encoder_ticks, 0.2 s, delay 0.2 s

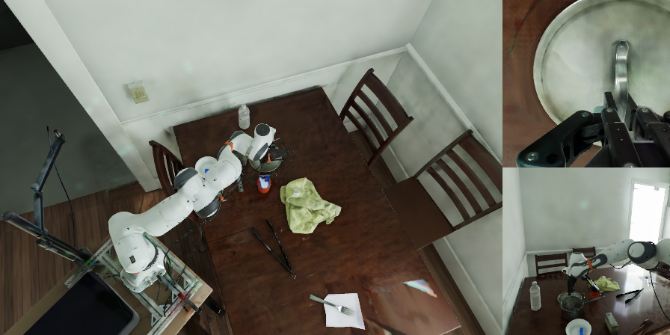R joints -21 69 29 -58 -28 133 -54, 815 -49 42, 18 5 -98, -86 48 -13, 14. Camera 60 -588 1692, 34 29 -89, 64 -76 0
1810,2838,2381,1388,1728,3557,1429,14

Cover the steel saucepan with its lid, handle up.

1812,2828,2398,1463,1742,3473,1399,0
